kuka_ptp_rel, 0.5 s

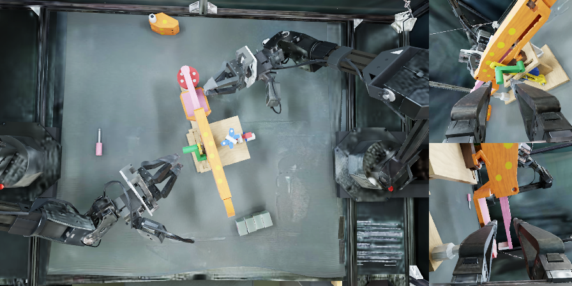R joints -47 30 20 -81 -86 -41, 169 -15 162, -56 83 3, 15 6 99, 24. L joints -28 3 43 -80 -63 102, 1 53 182, 56 -79 -23, -55 -15 -82, 27. Camera 10 10 846, 5 -6 -100, 1 -100 6

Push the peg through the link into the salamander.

R: PTP_REL {A1 -0.71, A2 -0.06, A3 0.17, A4 -0.54, A5 -0.47, A6 0.02}
R: GRIP(24.2)
L: PTP_REL {A1 -0.89, A2 -0.71, A3 0.36, A4 -0.87, A5 -0.57, A6 0.48}
L: GRIP(28.1)
